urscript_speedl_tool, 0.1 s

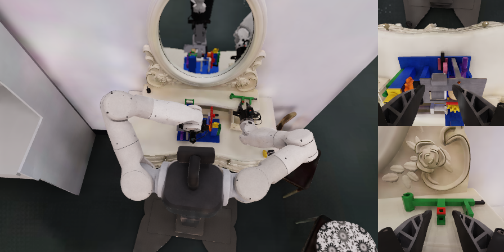R 337 1128 743, 5 26 96, 99 7 -7, 34. L 36 1049 529, 4 97 25, -100 2 8, 43. Camera 1242, 1 88 47, 100 -1 0

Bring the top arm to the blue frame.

speedl(in_tool([-0.009, 0.004, 0.039, 0.00, 0.00, 0.00]), a=5) # right
rq_move(152) # right
speedl(in_tool([0.000, 0.000, 0.000, 0.00, 0.00, 0.00]), a=5) # left
rq_move(122) # left
